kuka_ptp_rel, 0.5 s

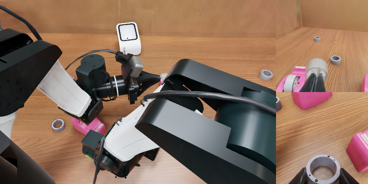R joints 63 115 52 -37 60 100, 261 -69 22, 75 -43 -50, -50 -86 0, 34. L joints -26 123 48 72 48 1, 363 -74 127, 26 -97 -2, -97 -26 2, 3. Camera -22 -31 545, 63 1 -78, 2 -100 0

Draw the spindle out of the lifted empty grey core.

R: PTP_REL {A1 0.00, A2 0.18, A3 -0.04, A4 0.21, A5 0.00, A6 0.05}
R: GRIP(46.2)
L: GRIP(0.0)
